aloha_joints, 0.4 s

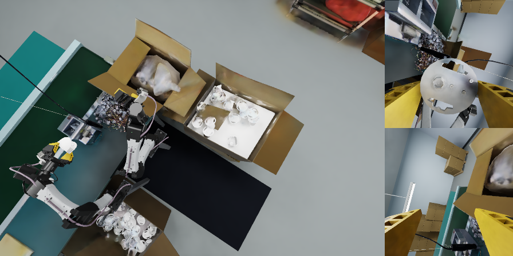R joints -70 42 65 -35 -45 60, 183 -384 416, 90 -41 -15, -27 -27 -92, 93. L joints -4 85 87 -52 58 -57, 336 55 334, 28 -87 -41, 33 -32 89, 87. Camera -286 -298 1267, 9 -13 -99, -85 -53 0
[-0.075, 1.491, 1.515, -0.900, 1.015, -0.994, 0.93, -1.230, 0.735, 1.126, -0.606, -0.783, 1.046, 0.99]

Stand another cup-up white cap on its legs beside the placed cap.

[0.018, 1.637, 1.682, -1.112, 0.831, -0.688, 0.86, -1.549, 0.909, 1.295, -0.725, -0.516, 0.798, 1.00]
